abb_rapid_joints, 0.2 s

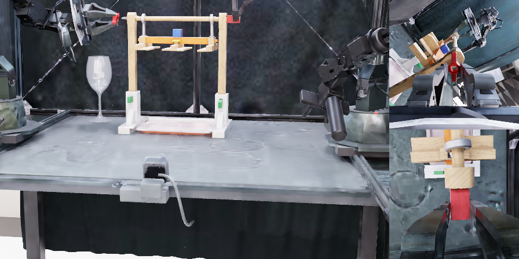R joints -38 -4 -11 10 86 -34, 213 -129 326, 5 34 -94, 100 -4 4, 19. L joints 83 -14 45 -92 85 -120, 232 221 319, -5 -100 -1, -50 2 86, 20. Camera -1398 -212 321, 97 12 -19, 12 -99 1
T_ROB_R: MoveAbsJ [-37.6,-4.1,-10.7,9.6,85.8,-34.0], vmax, fine, tool0;
T_ROB_R: g_MoveTo 19.2;
T_ROB_L: MoveAbsJ [82.8,-14.5,44.6,-92.1,84.9,-119.7], vmax, fine, tool0;
T_ROB_L: g_MoveTo 19.7;

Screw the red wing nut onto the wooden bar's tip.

T_ROB_R: MoveAbsJ [-37.1,-4.0,-10.6,10.3,84.5,-33.8], vmax, fine, tool0;
T_ROB_R: g_MoveTo 0.0;
T_ROB_L: MoveAbsJ [82.1,-14.4,44.5,-92.5,84.4,-119.8], vmax, fine, tool0;
T_ROB_L: g_MoveTo 0.0;
